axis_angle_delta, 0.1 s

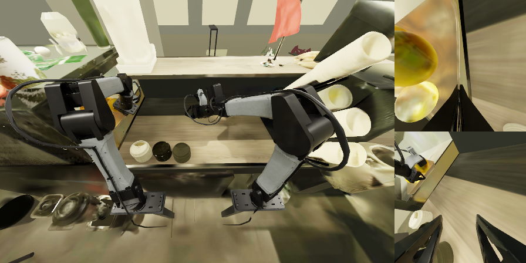R 396 32 144, 43 73 -53, 55 -68 -49, 60. L 432 415 119, 22 48 -85, -12 -85 -51, 3. Camera -82 7 553, 65 -1 -76, -2 -100 0

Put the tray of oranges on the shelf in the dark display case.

right position: 0.4 0.1 0.5; rotation: 0.59 0.56 -0.58 1.9; gripper: 6.0
left position: -0.4 4.5 1.4; rotation: 0.61 -0.12 0.78 9.5; gripper: 0.0
